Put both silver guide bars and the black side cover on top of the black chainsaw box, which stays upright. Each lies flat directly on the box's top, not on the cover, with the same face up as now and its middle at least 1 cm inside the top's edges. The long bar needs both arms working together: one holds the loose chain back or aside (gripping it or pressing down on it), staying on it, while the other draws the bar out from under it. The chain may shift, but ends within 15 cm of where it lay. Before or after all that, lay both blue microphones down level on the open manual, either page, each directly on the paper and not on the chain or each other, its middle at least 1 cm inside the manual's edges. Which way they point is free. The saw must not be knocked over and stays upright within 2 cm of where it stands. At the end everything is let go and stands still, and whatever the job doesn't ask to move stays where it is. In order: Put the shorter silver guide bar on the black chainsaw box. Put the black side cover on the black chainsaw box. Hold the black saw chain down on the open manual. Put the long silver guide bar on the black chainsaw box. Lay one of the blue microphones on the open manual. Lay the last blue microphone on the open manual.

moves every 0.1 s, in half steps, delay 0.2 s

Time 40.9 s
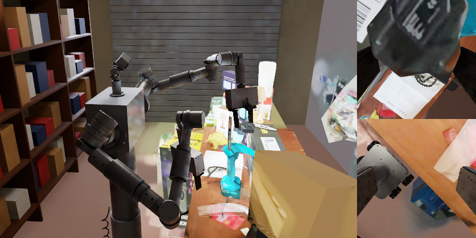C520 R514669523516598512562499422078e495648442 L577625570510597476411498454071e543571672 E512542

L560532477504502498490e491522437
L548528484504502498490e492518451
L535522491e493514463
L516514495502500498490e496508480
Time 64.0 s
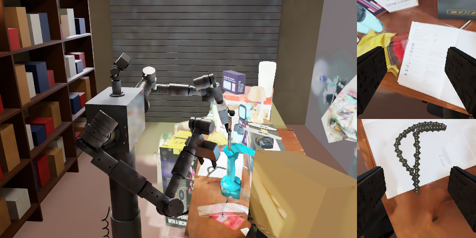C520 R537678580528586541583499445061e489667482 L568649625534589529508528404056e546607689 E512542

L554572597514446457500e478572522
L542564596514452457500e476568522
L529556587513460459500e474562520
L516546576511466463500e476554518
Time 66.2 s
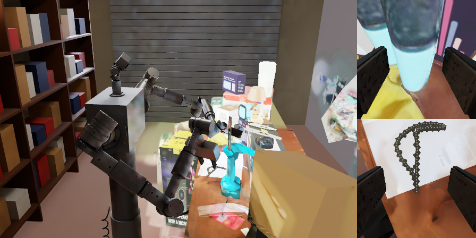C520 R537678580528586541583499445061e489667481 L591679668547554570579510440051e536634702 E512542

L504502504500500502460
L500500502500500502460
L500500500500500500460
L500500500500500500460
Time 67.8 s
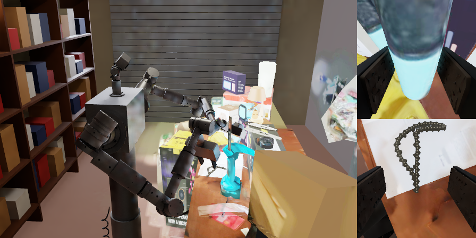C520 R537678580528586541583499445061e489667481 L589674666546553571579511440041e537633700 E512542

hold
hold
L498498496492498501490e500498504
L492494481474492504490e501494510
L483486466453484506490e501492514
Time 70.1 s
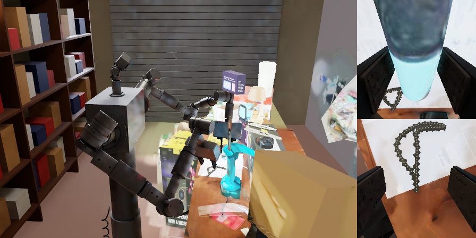C520 R537678580528586541583499445061e489667481 L564684624493596474597500475041e524649712 E512542

hold
L500506500
L500512500
L500514500
L498514500
L498514500
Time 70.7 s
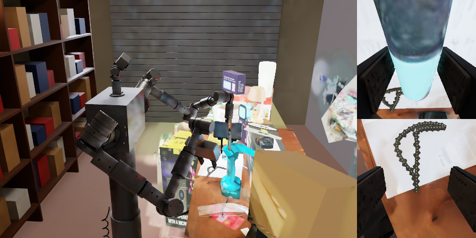C520 R537678580528586541583499445061e489667481 L565685624494596474597499475041e524649712 E512542

L500512500
L500506500500500502514
L500502500500500502514
L500500500500500500510
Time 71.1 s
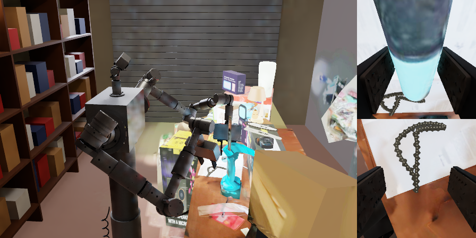C520 R537678580528586541583499445061e489667481 L565688624494596474597499475042e523650712 E512542

hold
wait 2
L500488502
L500476502
L502472504
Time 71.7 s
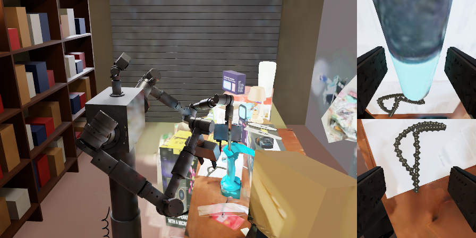C520 R537678580528586541583499445061e489667481 L565688624494596474597500475055e523650712 E512542

L502470504
L502470504
L502472504
L502470502
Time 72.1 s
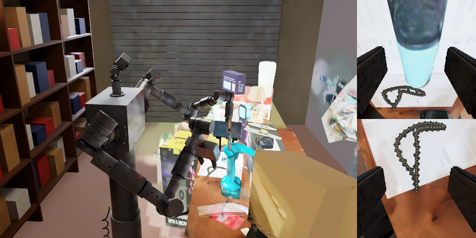C520 R537678580528586541583499445061e489667481 L564683624493596474597500475055e524649712 E512542

L502470502
L502482502
L502494500
L500500500
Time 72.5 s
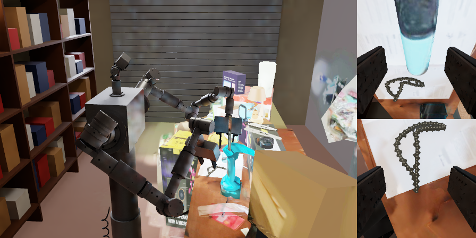C520 R537678580528586541583499445061e489667481 L565677625493596474597500475055e526647711 E512542

hold
L510502525507502491500e499492514
L535508583525510470500e496472550
L556506643544518451500e487450585
L558494671555522446500e480436601
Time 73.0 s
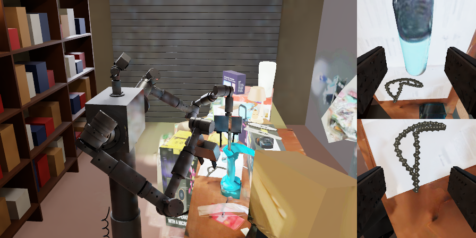C520 R537678580528586541583499445061e489667481 L567677629499598478596495473055e526644714 E512542

L542484656552522456500e475436592
L522484604534516473500e479454563
L507492543513508489500e490480527
L501498508
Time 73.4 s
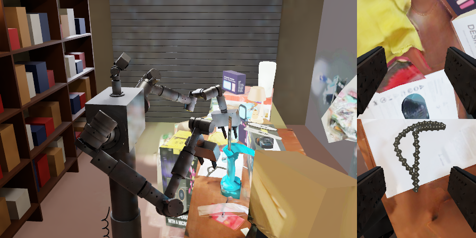C520 R537678580528586541583499445061e489667481 L577675660531595510585477453055e523634731 E512542

hold
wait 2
L501502506502500498500e500500500
L506508519509500493500e494504503
L513514533515502485500e487506509
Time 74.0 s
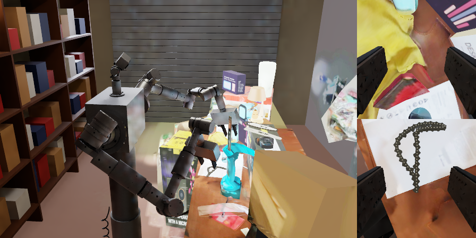C520 R537678580528586541583499445061e489667481 L578674664535593513584476451055e521631734 E512542

L514518543522504480500e481510514
L514516551526504476500e477512516
L510510549526506474500e472512520
L504506545526510474500e470512522
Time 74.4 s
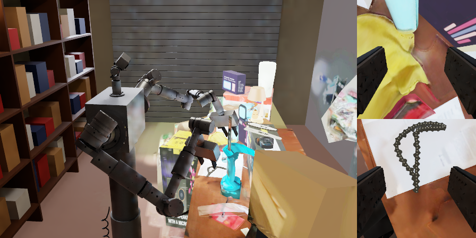C520 R537678580528586541583499445061e489667481 L580677670546586523579472446055e518633736 E512542

L501500538524512474500e470510522
L496496530522510476500e472508520
L492496519518510481500e477508514
L491496511513508487500e481506512
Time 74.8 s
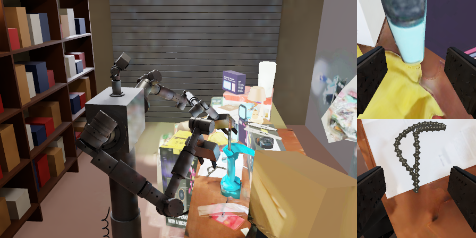C520 R537678580528586541583499445061e489667481 L582677679563569534569468435055e512635740 E512542

L493496507507504491500e487504507
L498498502e494502503
hold
hold
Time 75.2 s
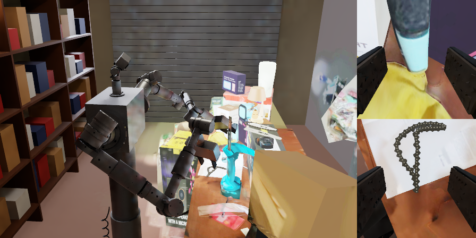C520 R537678580528586541583499445061e489667481 L581676681571560536563468430055e509637742 E512542

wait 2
L509510507500500502495
L521520514500500502495
L521518516
L517514511
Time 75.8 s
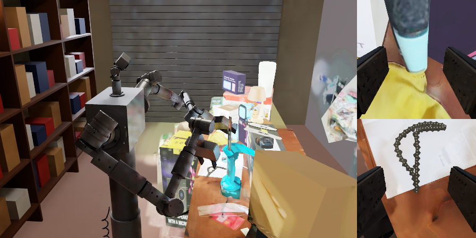C520 R537678580528586541583499445061e489667481 L582677682571561535563467429052e509636743 E512542

L515512507
L515514509
L515514509
L515512509
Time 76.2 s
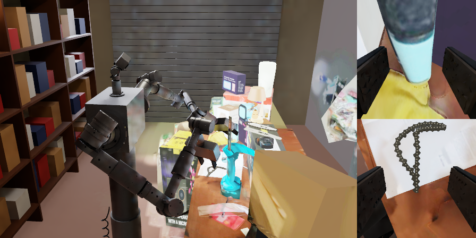C520 R537678580528586541583499445061e489667481 L586681684571561536563468429051e508636744 E512542

L513510507
L510508505
L504504502500500500460
L500502500500500500460
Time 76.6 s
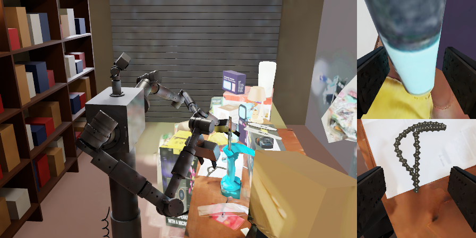C520 R537678580528586541583499445061e489667481 L588683685571561536563468430051e507635745 E512542

L500500500500500500460
L500500500500500500460
L500500500500500500460
L497492494
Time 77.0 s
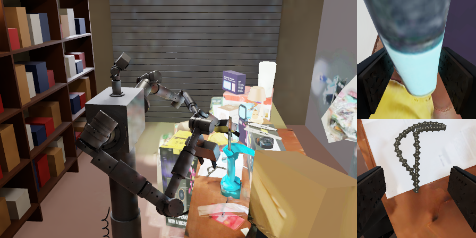C520 R537678580528586541583499445061e489667481 L589684686571561536563468430043e507635745 E512542

L493482487
L491480485
L494478481
L491480483
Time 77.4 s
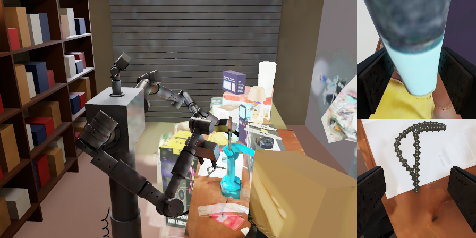C520 R537678580528586541583499445061e489667481 L588682685570561537564469430043e508635744 E512542

L491480483
L495488490
L500496496
hold
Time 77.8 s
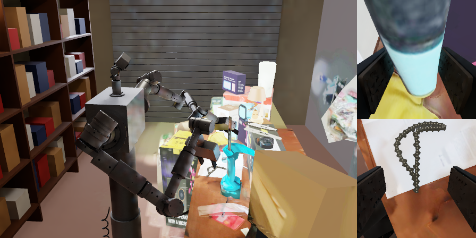C520 R537678580528586541583499445061e489667481 L586678682570561537564469430043e510636742 E512542

hold
L498498498e502500498
L495496492492496505490e506500495
L492494481481488510490e511502489
L486490471473484514490e517502483
L479486458466484517490e520502482
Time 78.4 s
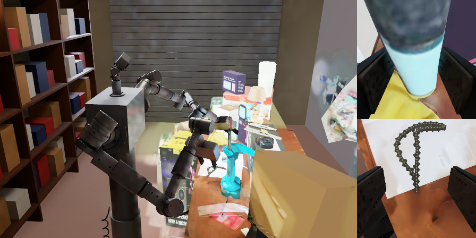C520 R537678580528586541583499445061e489667481 L585678681568565536566468433043e511636741 E512542

L470480449464484521490e522502478
L463474441462486525490e524502474
L455468434462488527490e524502474
L451464434466492525490e524502474
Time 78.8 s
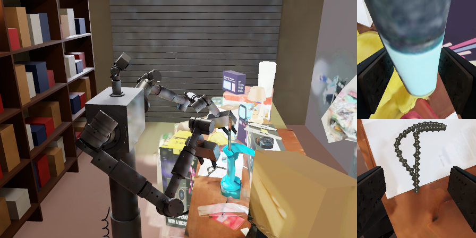C520 R537678580528586541583499445061e489667482 L580675672553581525579463451043e515637737 E512542

L451462438470496524490e522500474
L456464448474498520490e520500478
L465470461481498514490e515500483
L478480476489500509490e511498489
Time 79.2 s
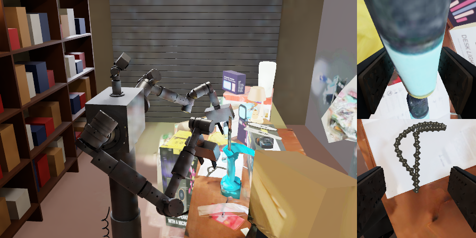C520 R537678580528586541583499445061e489667482 L570668659536593506588468464043e519637732 E512542

L493490489e507498493
hold
hold
hold
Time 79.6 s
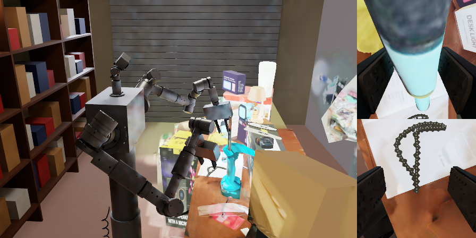C520 R537678580528586541583499445061e489667482 L565665654530595499589471466043e521638730 E512542

hold
L479532466491500513490e495520488
L427592390466496545490e481564460
L380618333448492570490e465596441
L391584362457492559490e464580451
L449532439482496527490e482536476
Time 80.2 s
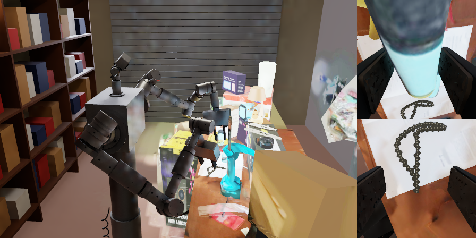C520 R537678580528586542583499445061e489667482 L556676639510598484595485472042e519644726 E512542

L491506489498500506490
hold
hold
hold
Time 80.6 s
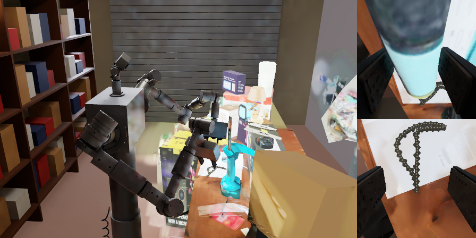C520 R537678580528586541583499445061e489667482 L545684626492595471597501475042e515653720 E512542

hold
L500506500
L500512498
L500514498
L500514500
L500512500e486516495
L500512500e485518493
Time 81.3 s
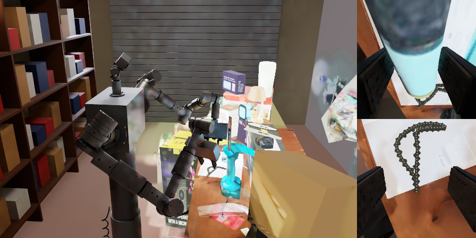C520 R537678580528586541583499445061e489667482 L546686626492595471597500475042e515654720 E512542

L498508500500500500514
L500502500500500500514
L500500500500500500510
hold
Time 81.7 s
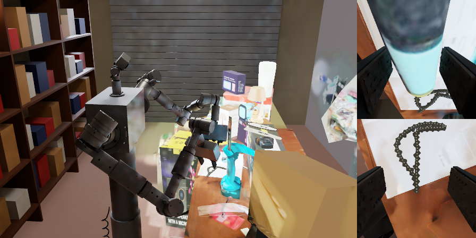C520 R537678580528586541583499445061e489667482 L546688626492595471597500475051e513656719 E512542

hold
hold
L500488502
L500476502
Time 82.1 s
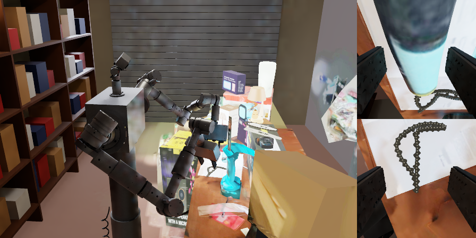C520 R537678580528586541583499445061e489667482 L546688626492595471597500475057e513656719 E512542

L502472504
L502470504
L502472504e505502490
L502472504e505504486
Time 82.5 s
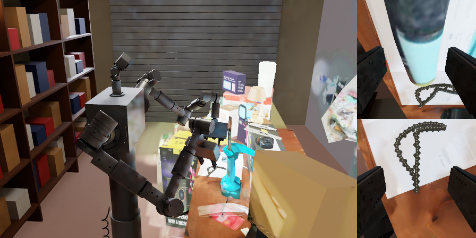C520 R537678580528586541583499445061e489667482 L546684627492595471597501475057e514655718 E512542

L502470502
L502470504
L502482502
L500496500
